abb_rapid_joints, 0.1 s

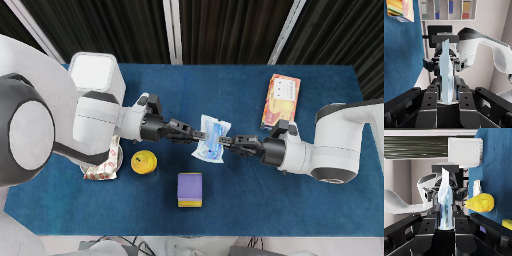R joints -38 17 27 -155 84 97 -125, 348 -51 175, 12 99 0, 0 0 -100, 15. L joints 12 20 -8 -145 -79 89 30, 353 13 182, -13 -99 1, 0 1 100, 20. Camera 112 12 865, 36 3 -93, 9 -100 0
T_ROB_R: MoveAbsJ [-37.6,17.3,27.1,-155.3,83.8,96.9,-125.2], vmax, fine, tool0;
T_ROB_R: g_MoveTo 15.0;
T_ROB_L: MoveAbsJ [11.6,19.6,-8.3,-145.4,-78.9,89.4,29.7], vmax, fine, tool0;
T_ROB_L: g_MoveTo 20.2;

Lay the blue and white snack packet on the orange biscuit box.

T_ROB_R: MoveAbsJ [-37.3,17.5,27.1,-155.4,83.9,97.0,-125.4], vmax, fine, tool0;
T_ROB_R: g_MoveTo 0.0;
T_ROB_L: MoveAbsJ [11.7,19.3,-8.1,-145.6,-78.9,89.7,29.6], vmax, fine, tool0;
T_ROB_L: g_MoveTo 61.1;
